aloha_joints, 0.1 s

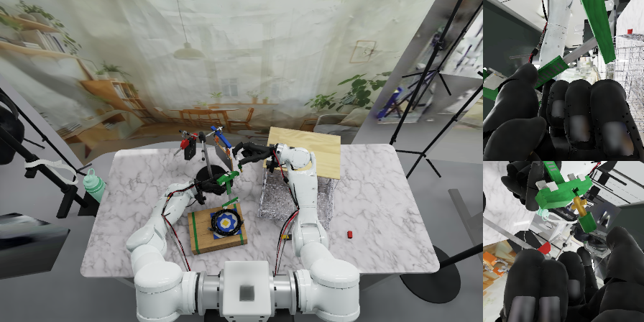R joints -52 -90 89 -69 -11 -12 70, 502 23 378, -54 83 16, -80 -56 22, 31, tips -1 -122 194, 17 -153 191, 11 -119 114, 15 -111 103, 21 -115 96. L joints 49 -61 -32 -45 -69 -32 -68, 443 71 268, -57 -64 51, 60 -75 -27, 18, tips -24 142 198, -17 157 198, -11 118 119, -7 115 105, 2 117 92. Camera -119 -7 1290, 56 2 -83, -1 -100 -3
[0.861, -1.068, -0.560, -0.788, -1.202, -0.566, -1.182, 0.20, -0.024, 0.142, 0.198, -0.017, 0.157, 0.198, -0.011, 0.118, 0.119, -0.007, 0.115, 0.105, 0.002, 0.117, 0.092, -0.906, -1.566, 1.557, -1.213, -0.188, -0.213, 1.228, 0.34, -0.001, -0.122, 0.194, 0.017, -0.153, 0.191, 0.011, -0.119, 0.114, 0.015, -0.111, 0.103, 0.021, -0.115, 0.096]

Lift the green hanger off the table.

[0.889, -1.115, -0.590, -0.788, -1.222, -0.558, -1.187, 0.01, -0.024, 0.142, 0.198, -0.017, 0.157, 0.198, -0.011, 0.118, 0.119, -0.007, 0.115, 0.105, 0.002, 0.117, 0.092, -0.881, -1.578, 1.527, -1.156, -0.130, -0.229, 1.181, 0.20, -0.001, -0.122, 0.194, 0.017, -0.153, 0.191, 0.011, -0.119, 0.114, 0.015, -0.111, 0.103, 0.021, -0.115, 0.096]
